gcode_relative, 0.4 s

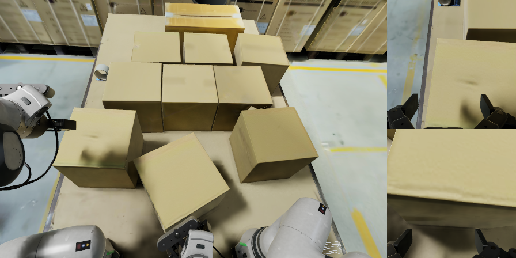R 63 -27 184, 55 4 -83, 46 -85 26, 89. L 346 377 397, 49 0 -87, 1 -100 0, 89. Camera -29 17 971, 53 -10 -84, -6 -100 8

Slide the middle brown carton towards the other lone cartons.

T1 G91 G1 X-0.4 Y-0.6 Z-13.7
